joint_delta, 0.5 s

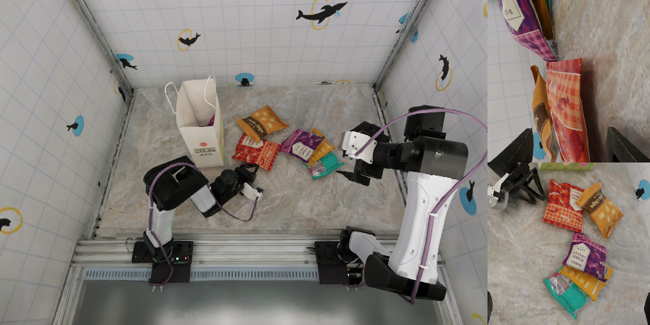R joints -13 60 91 -94 -39 -87, 182 -237 349, 49 53 -69, 87 -26 42, 96. L joints -51 114 27 66 -7 87, 292 -7 42, 69 -63 -36, -26 24 -93, 46. Camera -174 0 943, 49 3 -87, 1 -100 -3

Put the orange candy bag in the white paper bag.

L504574577496503499501
